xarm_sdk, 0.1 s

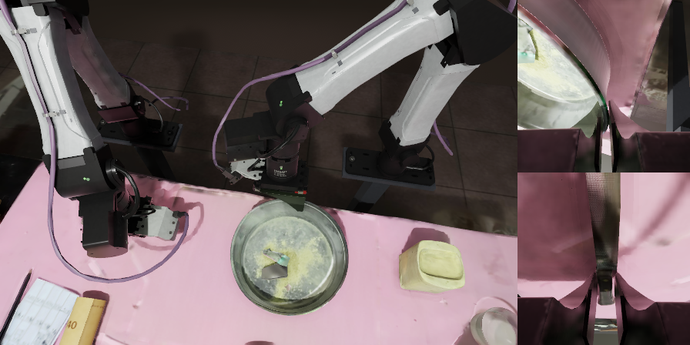R 241 -271 12, 1 -13 -99, 100 2 0, 17. L 150 107 58, 28 7 -96, -96 1 -28, 6. Camera 409 71 637, -48 -8 -87, -17 99 0
right.set_servo_cartesian([241.0, -270.9, 12.0, 179.8, 7.5, 91.4])
right.set_gripper_position(170)
left.set_servo_cartesian([149.8, 106.8, 58.5, -163.8, 3.8, -89.6])
left.set_gripper_position(57)

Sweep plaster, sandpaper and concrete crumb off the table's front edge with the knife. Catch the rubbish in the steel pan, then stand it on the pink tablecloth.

right.set_servo_cartesian([241.0, -270.7, 12.0, 179.8, 7.4, 91.3])
right.set_gripper_position(0)
left.set_servo_cartesian([156.2, 95.4, 54.7, -162.8, 0.5, -90.1])
left.set_gripper_position(0)
